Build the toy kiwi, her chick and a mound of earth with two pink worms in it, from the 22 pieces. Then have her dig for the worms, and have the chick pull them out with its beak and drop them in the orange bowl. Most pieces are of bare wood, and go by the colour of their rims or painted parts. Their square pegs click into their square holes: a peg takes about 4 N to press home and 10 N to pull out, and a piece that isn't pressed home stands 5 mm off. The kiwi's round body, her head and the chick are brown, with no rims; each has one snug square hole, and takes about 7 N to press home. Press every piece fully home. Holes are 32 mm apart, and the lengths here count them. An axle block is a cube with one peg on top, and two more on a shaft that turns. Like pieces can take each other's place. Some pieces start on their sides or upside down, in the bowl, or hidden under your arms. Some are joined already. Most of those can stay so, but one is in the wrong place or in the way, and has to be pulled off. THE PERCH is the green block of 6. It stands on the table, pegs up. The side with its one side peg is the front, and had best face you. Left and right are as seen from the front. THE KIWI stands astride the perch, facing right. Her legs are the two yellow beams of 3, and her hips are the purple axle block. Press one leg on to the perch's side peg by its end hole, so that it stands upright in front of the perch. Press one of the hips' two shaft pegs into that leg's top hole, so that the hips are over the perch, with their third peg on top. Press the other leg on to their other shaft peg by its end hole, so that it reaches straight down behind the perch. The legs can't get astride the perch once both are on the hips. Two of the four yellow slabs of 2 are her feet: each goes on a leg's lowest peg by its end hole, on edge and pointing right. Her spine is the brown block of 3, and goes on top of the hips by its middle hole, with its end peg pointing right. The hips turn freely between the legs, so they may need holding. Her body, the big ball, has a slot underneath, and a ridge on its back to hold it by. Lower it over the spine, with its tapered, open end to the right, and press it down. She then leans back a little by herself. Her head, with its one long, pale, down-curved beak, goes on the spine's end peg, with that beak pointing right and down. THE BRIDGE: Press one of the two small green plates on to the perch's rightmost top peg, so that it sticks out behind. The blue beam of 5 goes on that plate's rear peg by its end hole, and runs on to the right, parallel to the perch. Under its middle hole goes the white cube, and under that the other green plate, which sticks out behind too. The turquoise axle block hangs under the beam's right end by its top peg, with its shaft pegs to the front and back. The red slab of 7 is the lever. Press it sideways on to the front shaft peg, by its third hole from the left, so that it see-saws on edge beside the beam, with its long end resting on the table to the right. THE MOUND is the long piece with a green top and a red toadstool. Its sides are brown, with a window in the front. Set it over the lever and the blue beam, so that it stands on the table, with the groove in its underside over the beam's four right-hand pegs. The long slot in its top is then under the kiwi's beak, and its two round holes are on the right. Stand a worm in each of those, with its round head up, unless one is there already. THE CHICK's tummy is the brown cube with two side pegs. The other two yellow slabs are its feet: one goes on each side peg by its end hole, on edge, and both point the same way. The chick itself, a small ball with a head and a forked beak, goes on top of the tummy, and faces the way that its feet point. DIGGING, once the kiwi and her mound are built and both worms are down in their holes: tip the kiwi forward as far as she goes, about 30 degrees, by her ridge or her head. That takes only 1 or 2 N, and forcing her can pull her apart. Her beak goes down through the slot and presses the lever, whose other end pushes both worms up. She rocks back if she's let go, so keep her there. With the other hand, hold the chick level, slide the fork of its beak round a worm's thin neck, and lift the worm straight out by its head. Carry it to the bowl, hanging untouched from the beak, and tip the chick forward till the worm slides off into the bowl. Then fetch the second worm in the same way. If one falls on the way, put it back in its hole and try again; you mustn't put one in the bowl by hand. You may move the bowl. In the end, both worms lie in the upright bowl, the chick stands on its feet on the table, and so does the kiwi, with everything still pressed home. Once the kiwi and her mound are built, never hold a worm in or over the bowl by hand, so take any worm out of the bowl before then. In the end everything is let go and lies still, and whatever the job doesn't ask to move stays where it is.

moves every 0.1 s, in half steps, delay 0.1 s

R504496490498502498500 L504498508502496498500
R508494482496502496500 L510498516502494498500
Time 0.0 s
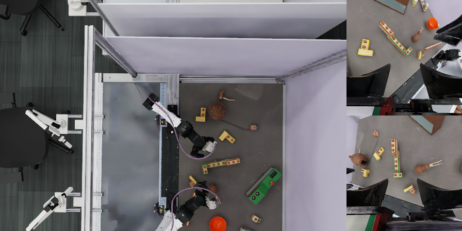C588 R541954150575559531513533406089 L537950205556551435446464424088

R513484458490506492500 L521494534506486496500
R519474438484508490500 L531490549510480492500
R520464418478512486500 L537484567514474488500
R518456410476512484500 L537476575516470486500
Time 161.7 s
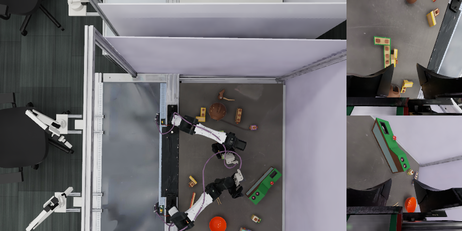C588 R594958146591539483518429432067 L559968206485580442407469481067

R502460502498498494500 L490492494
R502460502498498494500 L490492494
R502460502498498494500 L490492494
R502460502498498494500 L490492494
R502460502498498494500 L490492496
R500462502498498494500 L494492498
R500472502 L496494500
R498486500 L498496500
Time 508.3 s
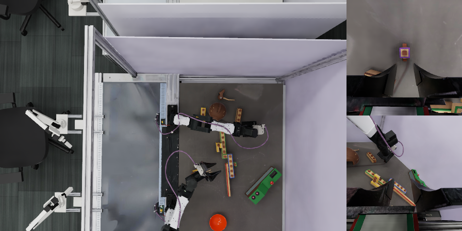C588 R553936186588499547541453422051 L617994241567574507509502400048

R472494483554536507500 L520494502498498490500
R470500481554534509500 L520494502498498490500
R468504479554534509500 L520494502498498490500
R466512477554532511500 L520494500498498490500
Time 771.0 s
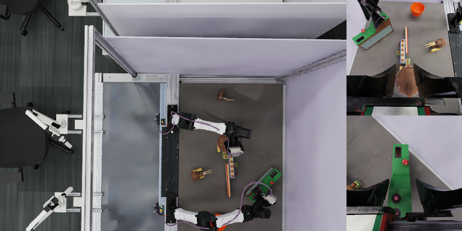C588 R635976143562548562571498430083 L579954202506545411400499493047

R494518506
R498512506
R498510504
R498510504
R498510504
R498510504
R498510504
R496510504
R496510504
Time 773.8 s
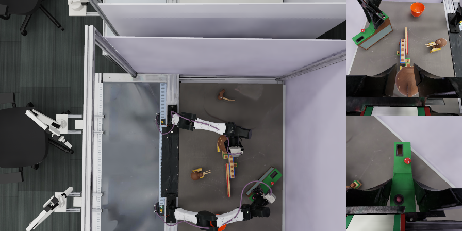C588 R634978144562550561571499430064 L579954202506545411400499493047

R470426507492480504490
R452418511488468502490
R438412517488458500490
R420410522490450498490
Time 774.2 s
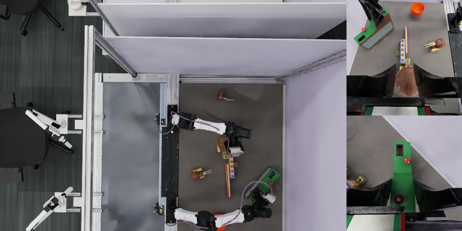C588 R631974143555556562575500434064 L579954202506545411400499493047

R408406524492446498490
R398400526496444498490
R395384528498444496490
R412388526504454492490
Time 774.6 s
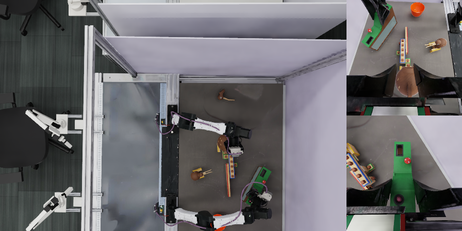C588 R620970145537563568588501452064 L579954202506545411400499493047

R407390528506454490490
R397396528510452492490
R404394524510458490490
R398382526516456488490
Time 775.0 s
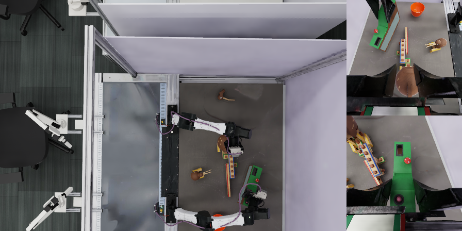C588 R611968146524565572594503465064 L579954202506545411400499493047

R420384526516466484490
R411382528518462486490
R414390526518464486490
R401396528522460490490
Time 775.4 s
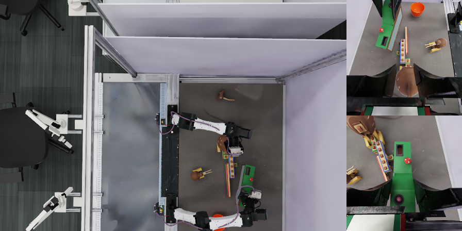C588 R603963147515564575598503478064 L579954202506545411400499493047

R399396528524462490490
R399394528526464490490
R412400526524470492490
R414416524524474494490
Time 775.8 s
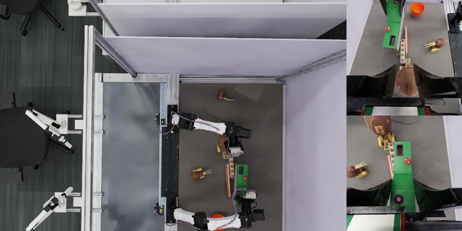C588 R593957149505560580600501494064 L579954202506545411400499493047

R420432524522476498490
R422440521522478498490
R432438521522482498490
R442442519520486498490
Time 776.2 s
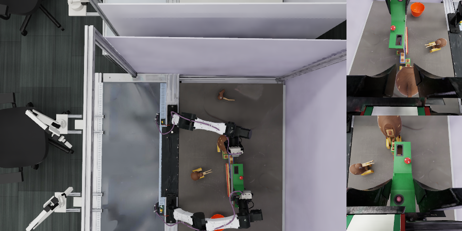C588 R589957150499558581600501500064 L579954202506545411400499493047

R450444519520488496490
R454450517518490496490
R456450517518492496490
R462448517518492496490
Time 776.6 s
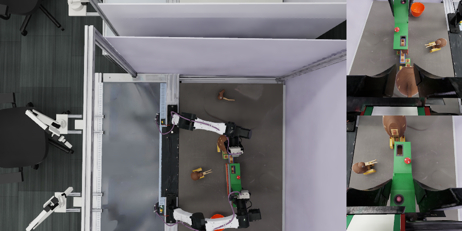C588 R585959150496557582600502503064 L579954202506545411400499493047

R470446519518494494490
R472444519518494492490
R472442517518494494490
R472440517516494494490
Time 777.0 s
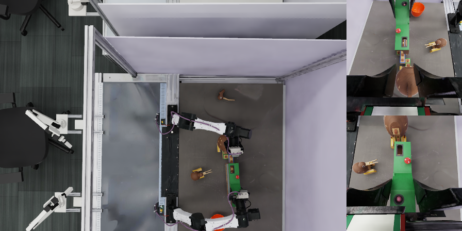C588 R584960150495556582600502504064 L579954202506545411400499493047

R474440516516494496490
R474440516516494496490
R474440516516494496490
R474440516516494496490
R474440516516496496490
R474440516516496496490
R476442516516496496490
R476444514516496496490
R476446514516496496490
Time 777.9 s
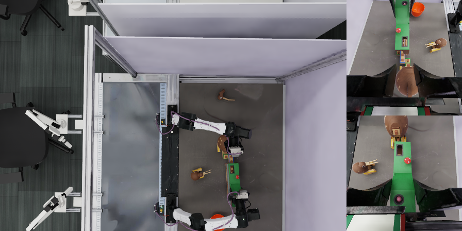C588 R584959150496556583600501504064 L579954202506545411400499493047

R476446514516496496490
R476446514514496496490
R474448514514496498490
R476450514514496498490
R476452514514496498490
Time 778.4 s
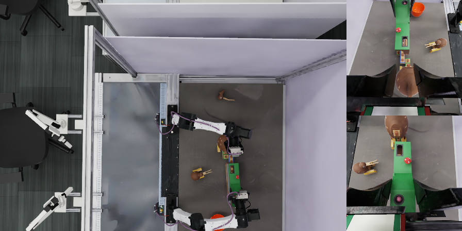C588 R584958150496556583600501505064 L579954202506545411400499493047

R476452514514496498490
R478452512514496498490
R476452512512496498490
R476452512512496498490
R478452512512496496490
R478452512512496496490
R478454512512496498490
R478454512512496498490
R478454512512496498490
R478452512512496498490
R478454512512496498490
R480454510512496498490
R482458510510498496490
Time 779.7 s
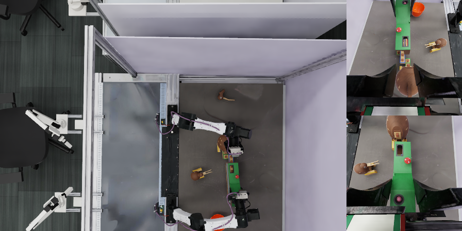C588 R584958151495554584600501505064 L579954202506545411400499493047

R484460508510498496490
R484460508510498496490
R484464508508498498490
R486468508508498500490
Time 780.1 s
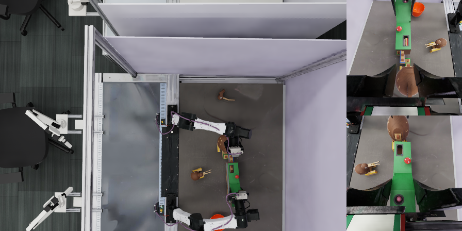C588 R583956151495554584600500506064 L579954202506545411400499493047

R486470506508498500490
R488470508508498500490
R486470508508498500490
R488470508508498500490
R488470506508498500490
R486470508508498500490
R488470508508498500490
R488470508508498500490
R488470508508498498490
R488470508508498500490
R488470508508498500490
R488470508508498500490
R488470506508498498490
R488470508508498500490
R490472506508498498490
R490472506506500498490
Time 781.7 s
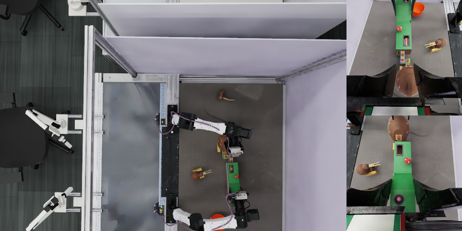C588 R583956151495553585600500506064 L579954202506545411400499493047

R492474506506500498490
R492474504506500498490
R492474504506500498490
R492474504506500498490
R492474504506500498490
R492474504506500498490
R492474504506500498490
R492476504
R494482502
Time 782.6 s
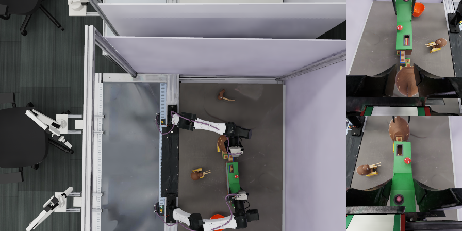C588 R582954152495552585600499506064 L579954202506545411400499493047

R496492502
hold
hold
hold
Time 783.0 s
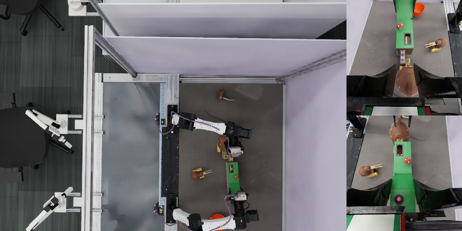C588 R582952152495550586600498506064 L579954202506545411400499493047

R498508498
R498512496498500502490
R498528496
R498544494
R498562494
R502568496
R508568496
R512562496498500492490
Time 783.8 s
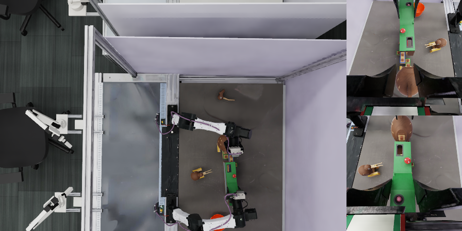C588 R579959152493551586600502507064 L579954202506545411400499493047

R514546496498500492490
R512540496498500492490
R512536496498500492490
R506540494
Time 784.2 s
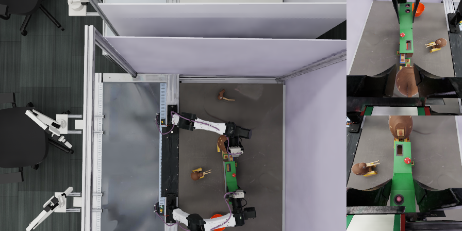C588 R580965152494551586600501507064 L579954202506545411400499493047

R506538494
R506534494
R506532494
R504536494
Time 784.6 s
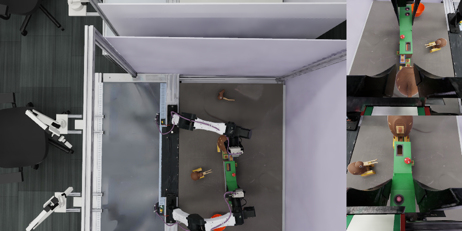C588 R580968152494551586600500507064 L579954202506545411400499493047

R502536494
R502530494
R504524494
R504520494
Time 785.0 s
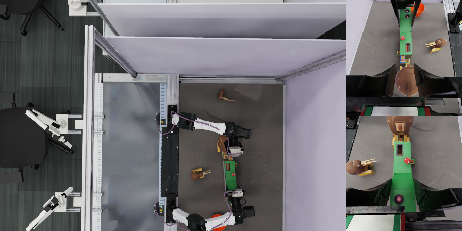C588 R580970152494551586600500507064 L579954202506545411400499493047

R502520494
R502520494
R500520494
R500520494
R500520494
R500520494
R500520494
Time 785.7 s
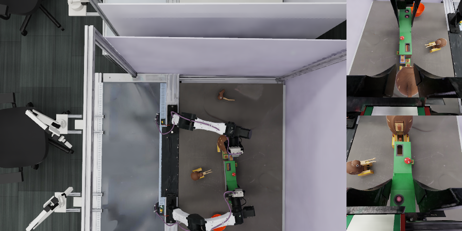C588 R581970152495550586600499507064 L579954202506545411400499493047

R500518494
R502512494
R504508494
R504506494
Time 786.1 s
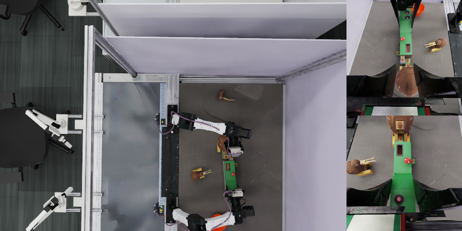C588 R580972152494551586600500507064 L579954202506545411400499493047

R502506494
R502506494
R502506494
R502506494
R502506494
R502506496
R502506496
R502506498
R502506496
R502506498
R502506496
R500506498
R502506496
R500506498
R502506496
R500506498
R502506496
R500506496
R502504496
R502504498
R500504498
R500504498
R502504496
R502506496
R502504496
R500506498
R500506498
R500504498
R502504496
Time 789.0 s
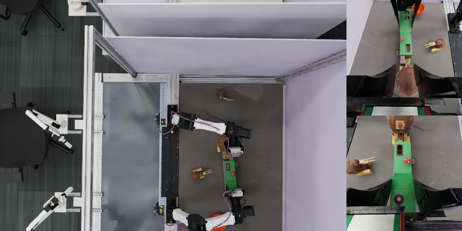C588 R581972152494551586600499507064 L579954202506545411400499493047

R502504496
R502504496
R502504498
R502504498
R502504496
R502504496
R502504496
R502504498
R502504498
R502504498
R502504496
R502504496
R502504496
R502504498
R502504498
R500504498
R502504498
R502504498
R502504498
R502504496
R502504496
R502504498
hold
R502504498
R504506498
R504510496
R506512498
R504512498
R504512498
R504512498
R502512498
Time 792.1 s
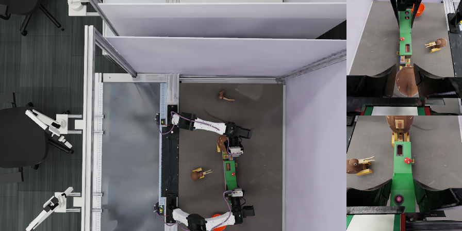C588 R581972152495551586600498507064 L579954202506545411400499493047

R502512498
R502512498
R502512498
R502512498
R502512498
R502512498
R502510498
R502510500
R502510500
R502510500
R502510500
R502508500
R500510500
R500508500
R500504500
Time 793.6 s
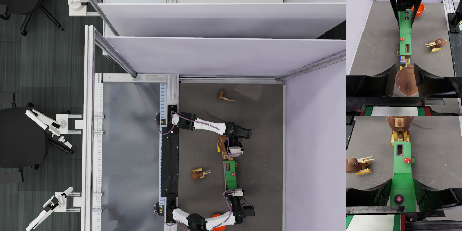C588 R581973152495552586600498507064 L579954202506545411400499493047

R500504500
R500504500
R500504500
R500504500
R500504500
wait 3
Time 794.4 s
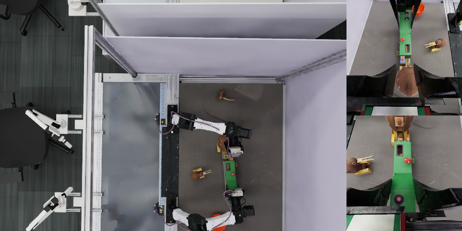C588 R581974152494552585600499507064 L579954202506545411400499493047

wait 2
R500502500
R500504500
R500510500
R500516500
R500518500
R500522500
R500522500
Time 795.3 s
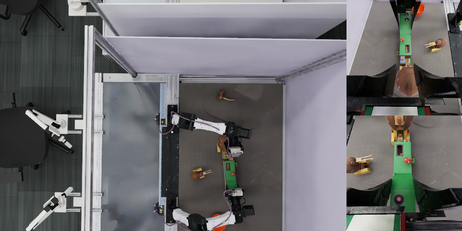C588 R581975152494552585600499507064 L579954202506545411400499493047

R500524500
R500524500
R500524498
R498520498
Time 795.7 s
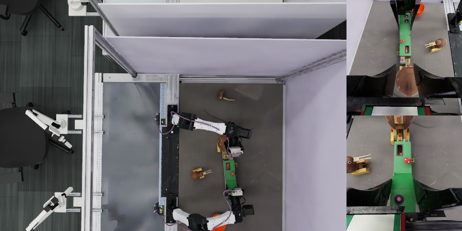C588 R581977152495551586600498507064 L579954202506545411400499493047

R498514498
R498510498
R498508498
R498508498
R498508498
R498508498
R498508498
R498508498
R500500500
hold
R500498500
hold
R500498500500500500526 L500500500500500500484
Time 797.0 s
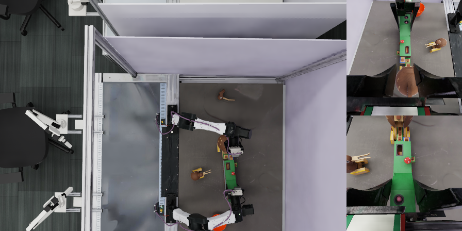C588 R581978152494551586600499507064 L579954202506545411400499493047

R500498500500500500526 L500500500500500500484
R500498500500500500525 L500500500500500500488
hold
hold
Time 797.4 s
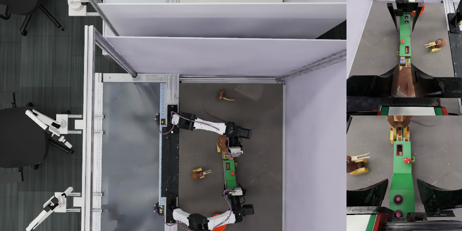C588 R582978152495551586600498507089 L579954202506545411400499493032

hold
R498492496 L504502504500498502500
R500488492 L508504508502496504500
R498474484 L520508522508488508500
R500458474 L531512535512482514500
R489440456 L545520553518472520500
R481424444 L553528567522464526500
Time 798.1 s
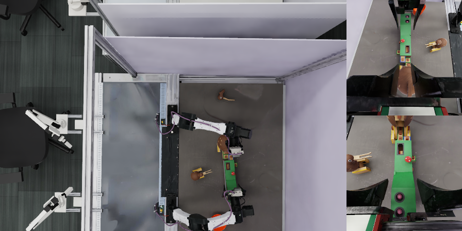C588 R581976149495551586600499507089 L581953204508547412401498490032

R477440456 L541530559520470524500
R461436457 L535530561520468526500
R449428457500496494500 L533528561520468526500
R449424461500496492500 L531524557518472524500
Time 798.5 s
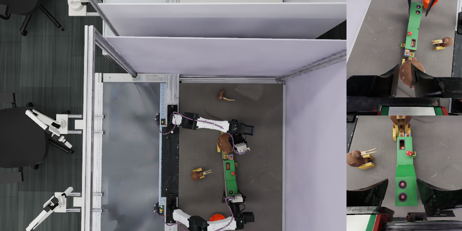C588 R579974142494551586600502506089 L586956210514555417403491478032

R445426459500498492500 L535530571520466526500
R441436461 L536538579525464530500
R449454473 L534546589527458531500
R456468483 L536550597529456533500
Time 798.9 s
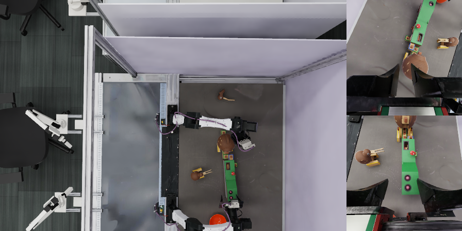C588 R574966136496551586600497506089 L591958219519563425408485464032

R468478493 L528554599529454533500
R474482496 L526554602529454533500
R480480496 L520554604527454533500
R482480496 L518552606527454533500
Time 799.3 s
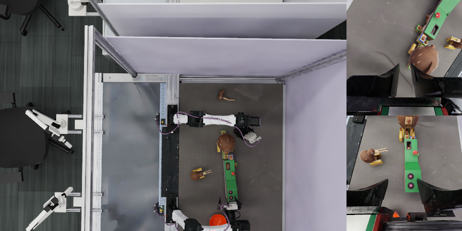C588 R571965135495551586600498507089 L595965231523574437419479445032

R482480496 L514552608527454533500
R482480496 L510550608529454531500
R484480496 L504550608529454531500
R484480496 L500548608529454531500
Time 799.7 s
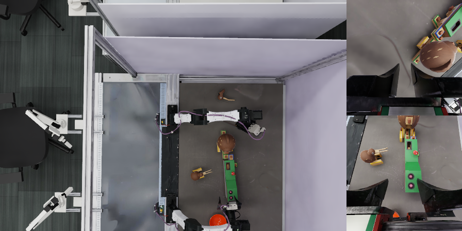C588 R571965135495551586600498507089 L598971244524584451435476428032

R484480496 L496546610529452531500
R484480496 L494546612529452531500
R484480496 L486548612529452531500
R486482496 L484550612529454531500
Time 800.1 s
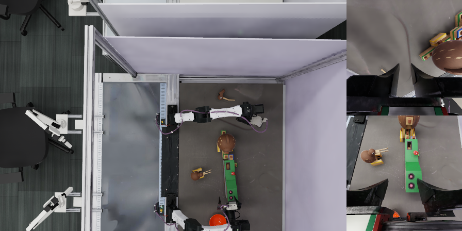C588 R571964135495551586600498507089 L598977260521592467456479413032

R490486498 L484538584522464526500
R494494498 L482540582522466524500
L480542584524466524500
L483536572520470520500
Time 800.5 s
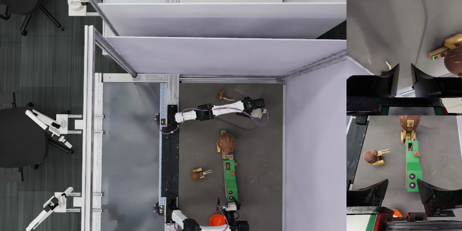C588 R569962135495551586600497507089 L596982269516596478470483406032

L482542580520468522500
L480542578520468522500
L479538574520470520500
L481528560516476516500
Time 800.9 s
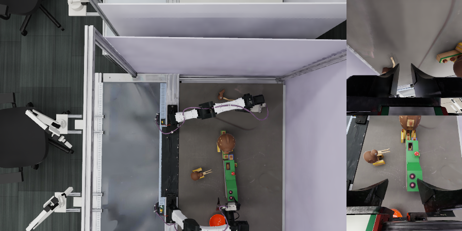C588 R569962135495551586600497507089 L595987278510599487483489402032

L481524554516480514500
L483520548514482514500
L483522546514482514500
L483524546512484514500
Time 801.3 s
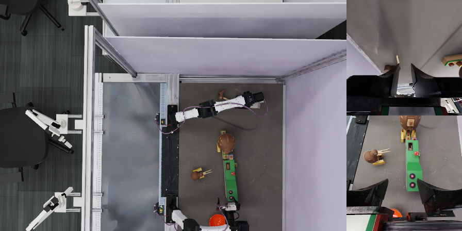C588 R569962135495552586600498507089 L593989283507599493491493401032

L481522544512484512500
L485516538510486510500
L485516536510488510500
L485518534510488512500
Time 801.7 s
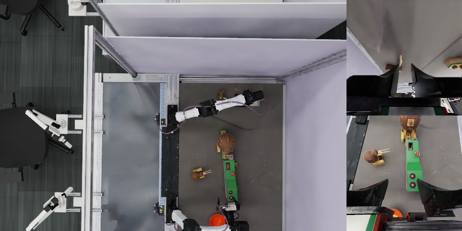C588 R569962135495552586600498507089 L592991286505600496496496400032

L483520536510488512500
L485518532508488510500
L487514528506490510500
L488510524506492508500
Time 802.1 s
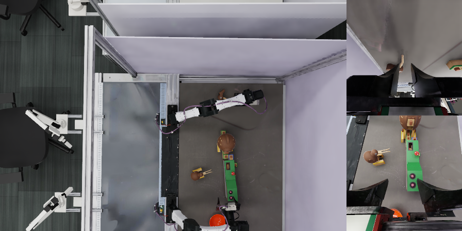C588 R569962135495552586600498507089 L592992288503600498498498400032

L488510522506494508500
L488510522506494508500
L488510520506494508500
L488510520504494508500
L488510520504494508500
L488510520504494506500
L490510520504494506500
L490508520504494506500
L490508520506494506500
L488508522506494506500
L488510522506494506500
L490510520504494506500
L490508520504494506500
L490508520504494506500
L490508520504494506500
L490508520506494506500
L488508522506494506500
L490508520504494506500
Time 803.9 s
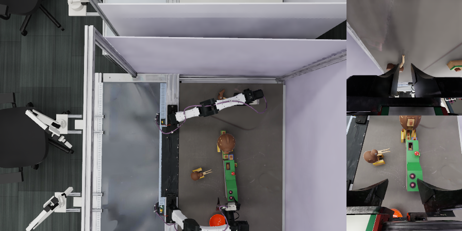C588 R569962135495552586600498507089 L591992288503600498499498400032

L490508516504496506500
L492508514504496506500
L492508512504496506500
L492508512504496506500
L492508512504496506500
L492508512502496506500
L490508510502498506500
